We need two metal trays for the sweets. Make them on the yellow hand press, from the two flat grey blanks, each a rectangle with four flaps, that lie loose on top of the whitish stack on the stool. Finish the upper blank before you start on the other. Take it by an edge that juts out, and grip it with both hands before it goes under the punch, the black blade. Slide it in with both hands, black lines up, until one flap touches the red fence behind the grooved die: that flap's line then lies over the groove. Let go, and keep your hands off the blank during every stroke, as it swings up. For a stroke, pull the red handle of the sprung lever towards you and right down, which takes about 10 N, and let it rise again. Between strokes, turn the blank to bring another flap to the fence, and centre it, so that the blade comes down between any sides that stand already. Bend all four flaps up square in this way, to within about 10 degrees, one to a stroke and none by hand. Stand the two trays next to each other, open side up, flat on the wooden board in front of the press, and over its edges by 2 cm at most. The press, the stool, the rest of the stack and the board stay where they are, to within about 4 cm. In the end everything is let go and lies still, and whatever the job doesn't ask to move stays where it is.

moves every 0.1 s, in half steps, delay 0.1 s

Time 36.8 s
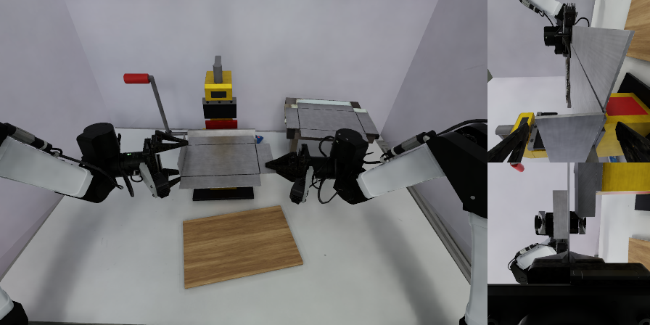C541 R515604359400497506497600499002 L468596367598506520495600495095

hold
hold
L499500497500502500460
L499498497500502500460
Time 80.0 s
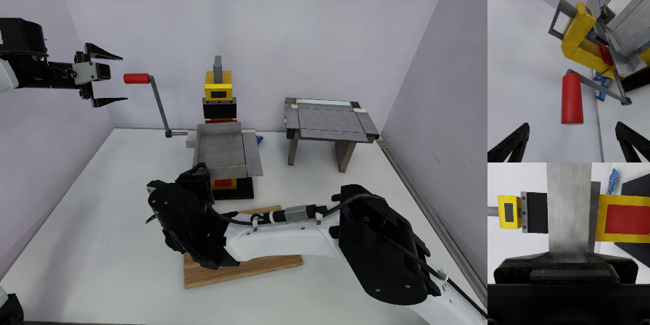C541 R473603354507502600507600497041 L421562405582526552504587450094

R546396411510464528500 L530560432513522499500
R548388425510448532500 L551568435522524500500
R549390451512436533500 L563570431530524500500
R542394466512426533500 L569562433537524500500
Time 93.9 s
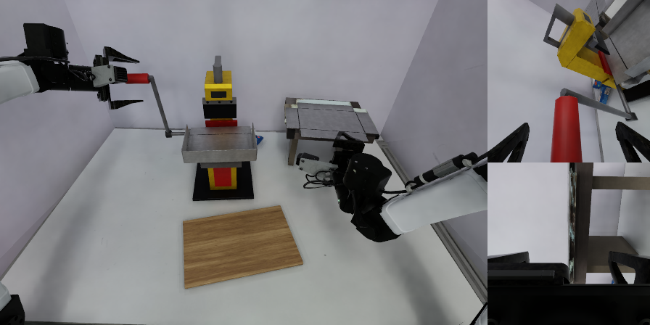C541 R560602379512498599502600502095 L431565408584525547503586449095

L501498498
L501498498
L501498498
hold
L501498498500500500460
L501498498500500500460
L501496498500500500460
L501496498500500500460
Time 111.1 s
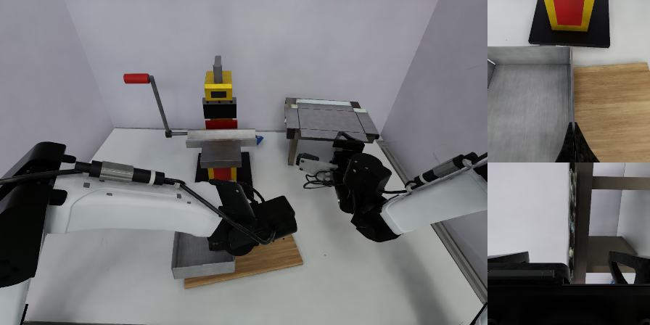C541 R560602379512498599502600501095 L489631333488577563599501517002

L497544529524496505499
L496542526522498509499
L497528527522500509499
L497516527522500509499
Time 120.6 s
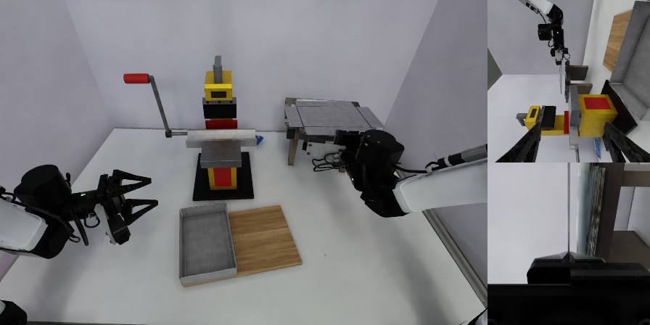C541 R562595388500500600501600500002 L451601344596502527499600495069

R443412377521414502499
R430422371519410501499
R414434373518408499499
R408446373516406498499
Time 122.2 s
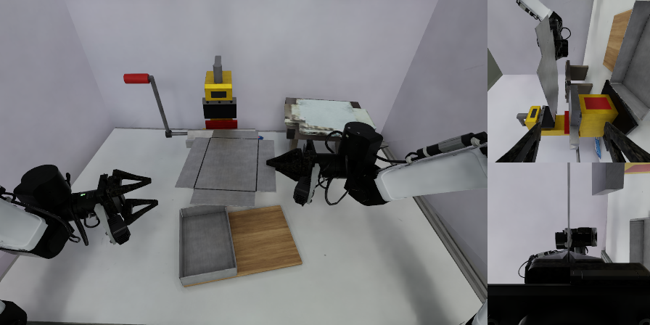C541 R513594350400499505498600496002 L451601344596502527499600496069

R479538509511482505499 L514500504
R487540510509488504499 L527500509
R491530511509492504499 L554500516
R492518510511492505499 L576502525
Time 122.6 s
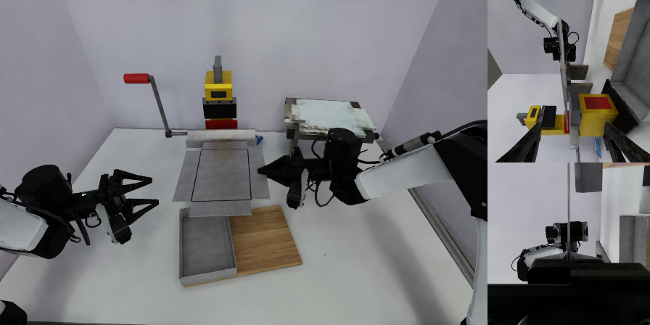C541 R510603352400500497500600494002 L452601344596502527499600495069

R492502508511494505499 L578500537
R494500504511494505499 L571498542
R495498502509496504499 L549498540502492501500
R495498502509496504499 L532498533502492501500
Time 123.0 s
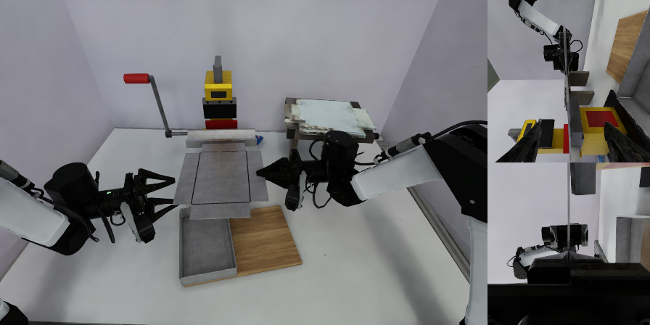C541 R510604353400499496500600495002 L464601345597502524499600496069

R495498502509496504499 L518500525499494502500
R495498502509496504499 L511500520
R497498503509496504499 L509500515
R497496503507496503499 L508498512
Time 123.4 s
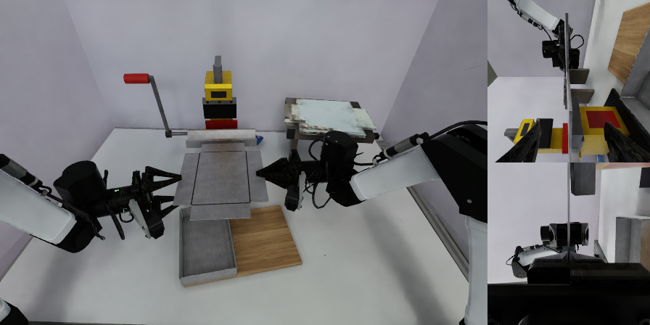C541 R509605353400499495499600496002 L466602347596503526499600494069

R497494501506498502499 L509496510
R500492500 L509496510
R500494500 L507496509
R502496501 L504500506
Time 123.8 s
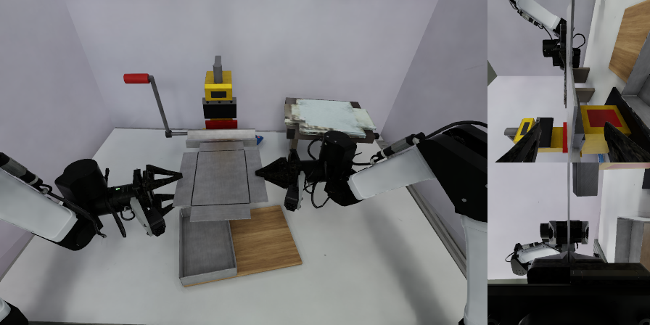C541 R509605353400498494498600498002 L467601349596503527498600495069

L502504501
hold
hold
hold
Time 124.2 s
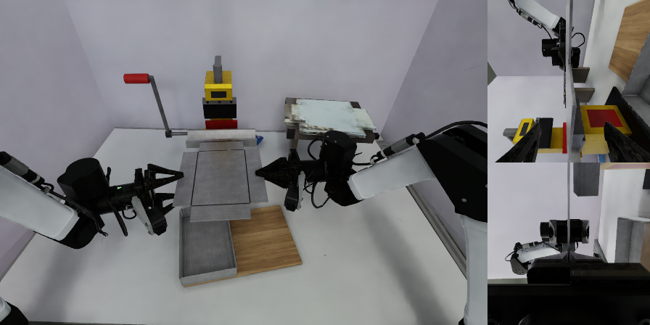C541 R509605353400498494498600498002 L467601349596503527498600495069

hold
L500494500503500499460
L500492500503500499460
L500492500501500498460
L500492500501500498469
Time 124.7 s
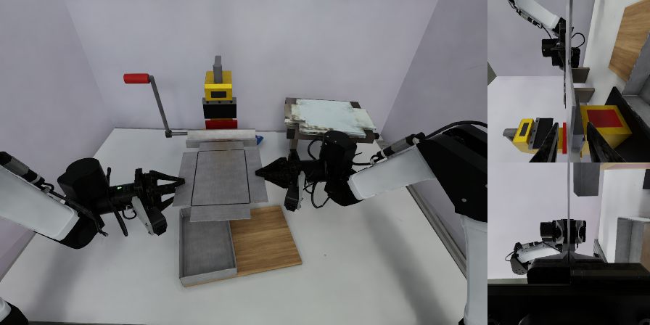C541 R509605353400498494498600498002 L467601349596503527498600495031

L500492500503500499475
L500492500503500499492
R498498510 L499498508
R496498520 L496500520
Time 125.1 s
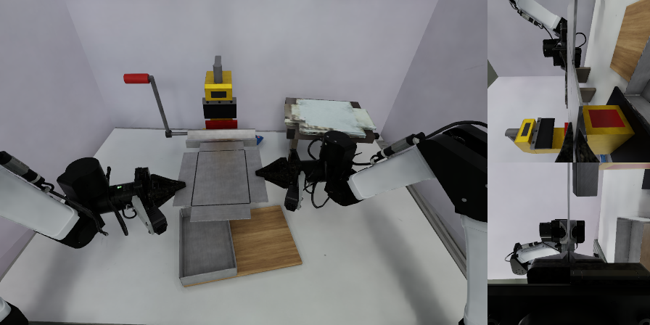C541 R509605353400498494498600498002 L467601349596503527498600496002

R494502545 L495502543
R488508566 L492510562
R482518581 L486520576495500502499
R478526584494498498499 L482528579492500503499
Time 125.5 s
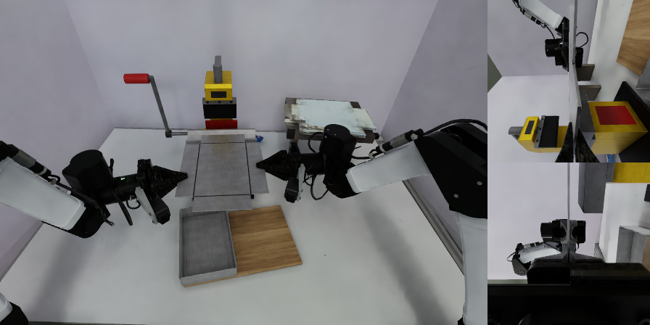C541 R509603360400497494497600501002 L467599356596500527500600500002

R483524577494498498499 L485526572490502502499
R485522567494498498500 L487524564490502502499
R486522548493500497499 L490524546490502502499
R487520536493500497499 L491522533490502502499
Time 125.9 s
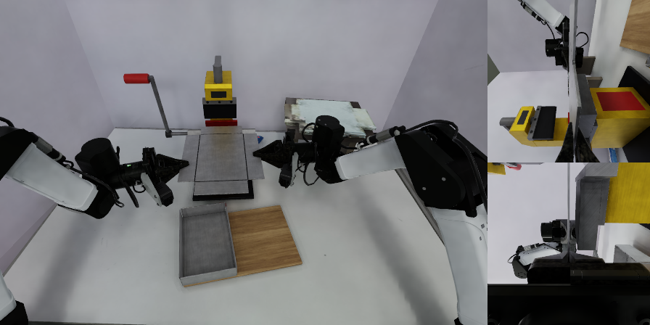C541 R508605372400497493496600502002 L466600368596500528500600500002

R490520524493500497500 L492520520490502502499
R490518520493500497499 L494520515490502502499
R491520511493500497499 L492522508490502502499
R491520507493500497499 L494522504490502502499
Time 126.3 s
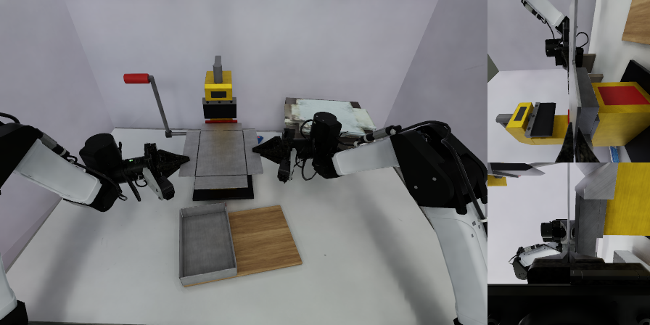C541 R508605375400497493496600502002 L466600372596500528499600500002

R491520507493500497500 L494522504488502502499
R491520507493500497500 L494522504490500502499
R491520507493500497500 L494522504490500502499
R492518508493502497499 L494520504490500502499
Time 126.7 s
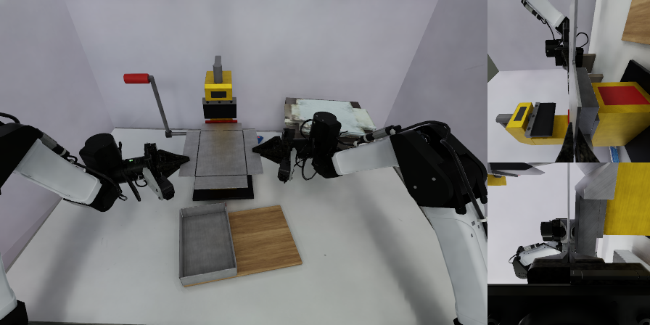C541 R508605375400497492496600502002 L466600372596500528499600501002

R492518510493504497499 L494520504488500502499
R494518510491506496499 L495520502488500502499
R494516508491506496499 L497518501488500502499
R496516509493506497499 L497518501488500502499
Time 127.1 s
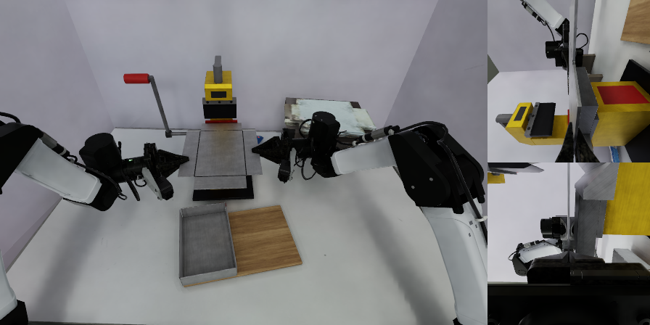C541 R507605375401497490496600502002 L465600372596501527499600501002

R496516509492506499499 L497514501491500501499
R496514509492506499499 L499514502491500501499
R496512509492506499499 L499512502491500501499
R498506510494506498499 L500506500494498500499
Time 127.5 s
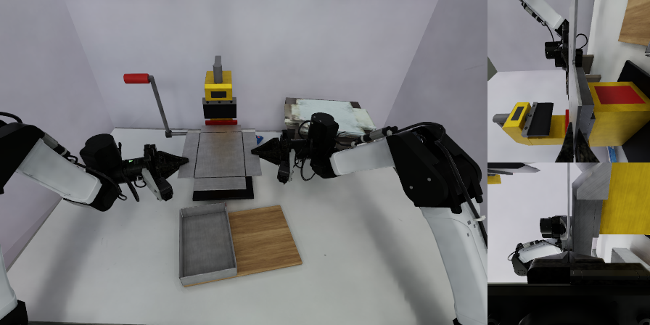C541 R507606375401497490497600501002 L465601372596501526499600500002

R498500510498508499499
R498498510498506499499
R498498510498506499499
R498498510498506499499
R498498510498506499499
R499498508498506499499
R499498508498506499500
R498498510498506499499
R498498510498506499499
R499498508498506499500
R498496510498508499540 L500498500498498499540
R498496510498508499540 L500496500497498501540
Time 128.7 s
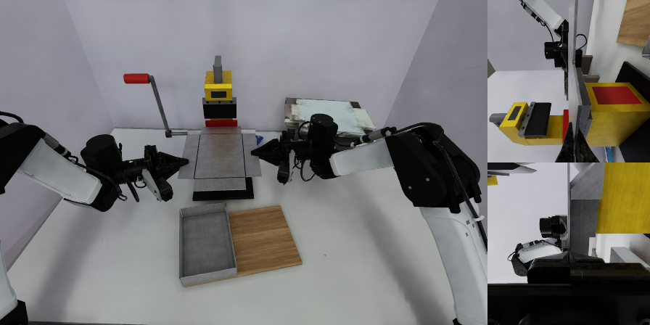C541 R507607376400497491497600499006 L465603372596502527499600496006

R500494504498504499540 L501488498504500500540
R504500486494494498540 L505468493522506500540
R513502479494490498540 L494458493529510499537
R524498479496490498526 L483456493533512499521
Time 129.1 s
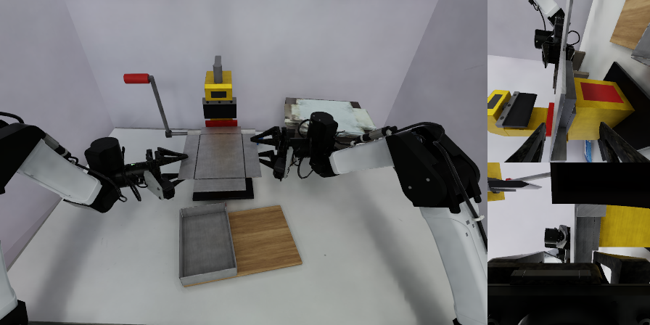C541 R506606379400497498497600501059 L464608374595508531498598481059

R547492476498492499506 L454452501535512499500
R566490471498492499500 L425452508536512497500
R585486446498508499500 L408434512533512499500
R591470421504520502500 L406418513532514500500
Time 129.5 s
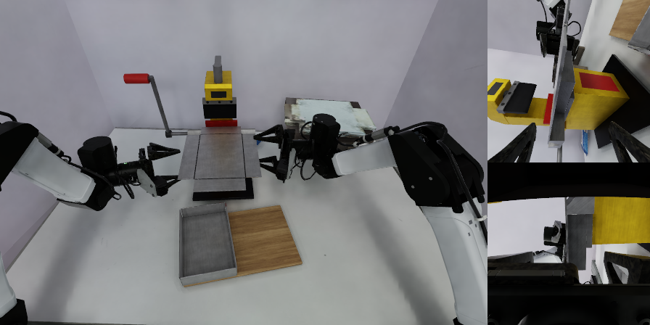C541 R510608379400499501499600497085 L456609377593508535499598478080

R569458375509540504500 L418380516525514502500
R542442353517556505500 L427340520524512504500
R503444341520568504500 L434310523517508505500
R474448342520574504500 L439306522510506506500
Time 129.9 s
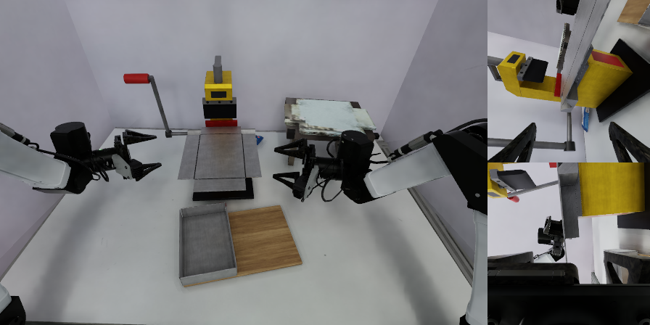C541 R520607362403503524501600493085 L441599384591509539502596473080

R452458365519582506500 L442322526497502507500
R447474387515592506500 L440340529484498506500
R439488423510600506500 L441370538475494507500
R437496448507606505500 L440388545472490506500
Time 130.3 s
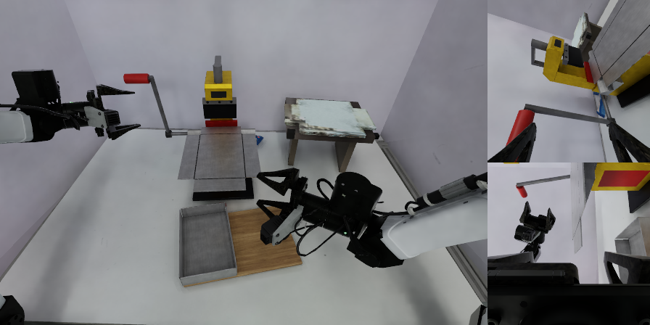C541 R505603335415501552502600500085 L431573392588514545503594465080

R427504483505612504500 L461432551474492505500
R413508507504614506500 L481478555477494503500
R412520530503608503500 L517510548488502504500
R421536543498598499500 L543510542501506503500
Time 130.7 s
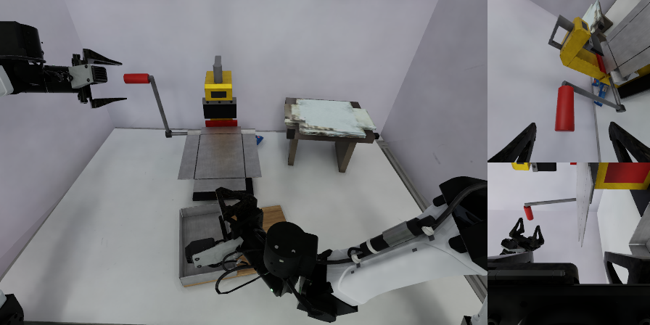C541 R486602327441497580500600503085 L424562401584523550506586450080

R448540548496578494500 L555488529518512503500
R465540542496558490500 L555464523530514501500
R491534522496532488500 L534448518536514502500
R500528511498514488500 L520450515536514502500
